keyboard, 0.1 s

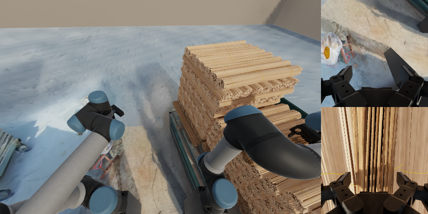R 794 655 335, 0 100 0, -22 0 98, 85. L -293 654 412, -2 100 -2, 77 0 -64, 85. Camera 1697, 0 72 69, 100 0 0

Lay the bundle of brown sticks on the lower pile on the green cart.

R> r22 x1
